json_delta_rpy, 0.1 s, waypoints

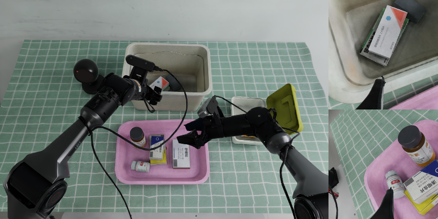R 280 -65 182, 7 85 -53, 76 -39 -53, 70. L 417 60 211, 51 -22 -83, -40 -92 -1, 74. Camera 5 -3 862, 46 0 -89, 0 -100 0

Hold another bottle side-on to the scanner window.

{"right": {"position": {"x": 0.7, "y": -0.1, "z": -0.4}, "rotation": {"roll": 0.3, "pitch": 0.2, "yaw": -0.8}, "grip": 0.71}, "left": {"position": {"x": -33.0, "y": 8.2, "z": -9.7}, "rotation": {"roll": 0.0, "pitch": -0.7, "yaw": 1.6}, "grip": 0.75}}
